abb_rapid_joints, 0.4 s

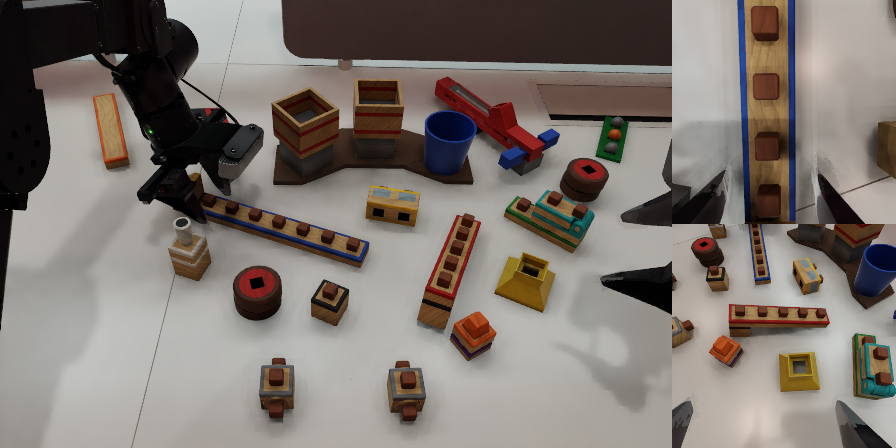R joints -14 67 46 -48 -49 -64, 259 -233 143, 39 68 -62, 86 -50 -2, 88. L joints -8 135 114 -72 18 104, 431 185 21, -14 -31 -94, -93 37 1, 54. Camera -74 40 533, 68 -2 -74, 0 -100 2
T_ROB_R: MoveAbsJ [-13.9,66.7,46.0,-47.6,-49.4,-63.8], vmax, fine, tool0;
T_ROB_R: g_MoveTo 88.2;
T_ROB_L: MoveAbsJ [-7.8,135.1,114.3,-72.0,18.2,104.2], vmax, fine, tool0;
T_ROB_L: g_MoveTo 54.2;

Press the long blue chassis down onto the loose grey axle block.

T_ROB_L: MoveAbsJ [-7.9,135.2,113.2,-70.5,18.3,104.1], vmax, fine, tool0;
T_ROB_L: g_MoveTo 0.0;
